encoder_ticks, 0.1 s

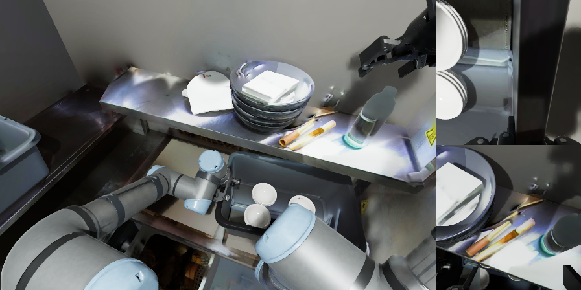R joints 45 -101 42 -52 -69 -43, 374 -356 733, 50 0 -87, 2 -100 1, 87. L joints -112 -93 -121 -33 86 167, 445 -43 167, 33 -21 -92, 20 97 -15, 10. Camera -91 1 974, 69 0 -72, 2 -100 2
2555,894,2522,1457,1264,1562,87,770,988,669,1678,3024,3943,10

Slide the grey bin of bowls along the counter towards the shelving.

2555,894,2522,1457,1264,1562,87,804,1012,648,1676,3012,3974,0
